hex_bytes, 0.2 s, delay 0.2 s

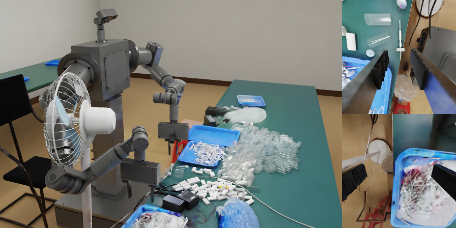R -129 817 1201, -1 100 -1, 95 0 -32, 96. L 11 813 1609, -2 99 -14, -99 0 15, 30. Camera 900, 0 34 94, 100 0 0

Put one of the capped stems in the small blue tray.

80080080080080080000B7E880B88D800800800B21
